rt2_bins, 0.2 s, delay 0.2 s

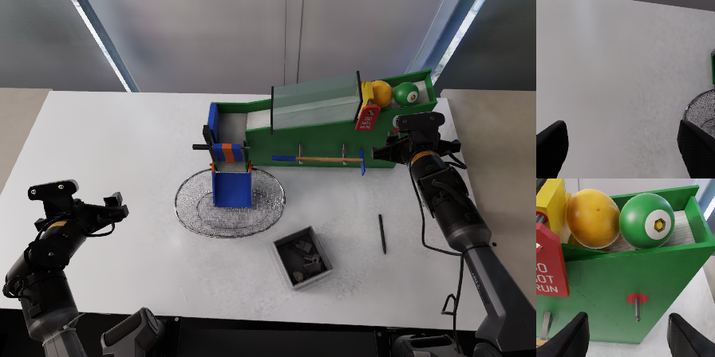R 428 -264 285, 85 -4 -52, 5 -98 17, 56. L 243 391 266, 75 17 -64, 22 -97 0, 81. Camera 3 0 875, 46 5 -89, 6 -100 -2

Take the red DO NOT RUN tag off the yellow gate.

0 125 138 125 134 132 126 114 128 128 128 128 128 128 48
